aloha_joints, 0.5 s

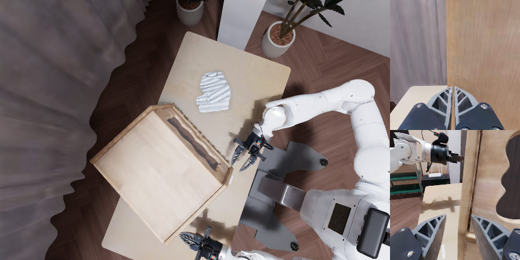R joints -57 -27 43 -109 51 12 44, 392 -44 220, 16 92 -34, 98 -18 -1, 36. L joints 101 -77 -104 -123 -15 37 -6, 502 293 238, 98 -1 -20, -1 -100 0, 0. Camera 572 -17 1249, 4 -10 -99, -93 -37 0
[1.763, -1.348, -1.813, -2.154, -0.256, 0.640, -0.104, 0.00, -1.001, -0.471, 0.748, -1.905, 0.894, 0.210, 0.760, 0.42]

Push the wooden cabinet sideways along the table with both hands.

[1.729, -1.350, -1.787, -2.130, -0.247, 0.645, -0.090, 0.00, -0.980, -0.524, 0.737, -1.870, 0.869, 0.225, 0.762, 0.34]
